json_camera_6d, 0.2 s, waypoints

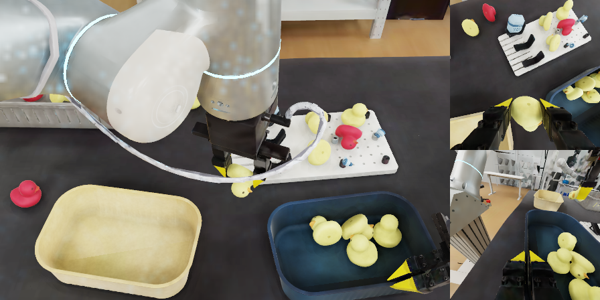R 248 189 671, -76 46 46, -13 -80 58, 5. L 25 39 723, 6 57 82, 92 28 -26, 43. Camera 683, -1 -67 -75
{"right": {"position": [0.248, 0.189, 0.671], "rotation": [-0.636, -0.381, -0.671, -0.135, -0.802, 0.582], "gripper": 0.005}, "left": {"position": [0.025, 0.039, 0.723], "rotation": [0.376, -0.775, 0.508, 0.924, 0.276, -0.263], "gripper": 0.043}}

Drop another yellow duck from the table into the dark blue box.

{"right": {"position": [0.248, 0.189, 0.671], "rotation": [-0.636, -0.380, -0.672, -0.135, -0.802, 0.581], "gripper": 0.000}, "left": {"position": [0.090, 0.075, 0.710], "rotation": [0.408, -0.766, 0.497, 0.910, 0.301, -0.284], "gripper": 0.000}}
